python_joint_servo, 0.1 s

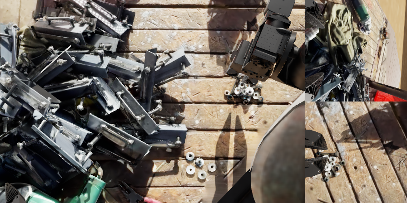R joints 9 -30 51 -117 -100 -34 -83, 187 -122 55, 1 0 -100, -93 -37 0, 15. L joints 15 10 42 -110 -13 29 -68, 375 445 199, 74 -32 -59, -39 -92 2, 92. Camera 152 207 1018, 14 -14 -98, -70 -71 0
right.servo_j([0.156, -0.527, 0.883, -2.043, -1.743, -0.589, -1.441])
right.gripper.move(0.015)
left.servo_j([0.267, 0.168, 0.725, -1.912, -0.235, 0.501, -1.191])
left.gripper.move(0.092)

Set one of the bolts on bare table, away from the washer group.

right.servo_j([0.158, -0.522, 0.883, -2.038, -1.746, -0.593, -1.437])
